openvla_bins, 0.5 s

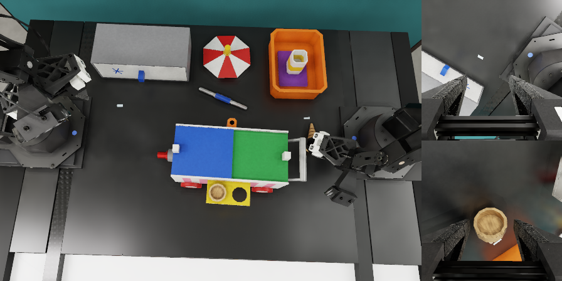R 280 18 789, -42 -12 90, -84 -33 -43, 56. L -281 -76 595, 17 26 95, -87 49 2, 52. Camera 791, 1 -26 -97

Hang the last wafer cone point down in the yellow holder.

128 128 128 127 128 128 0 128 128 128 128 128 128 229
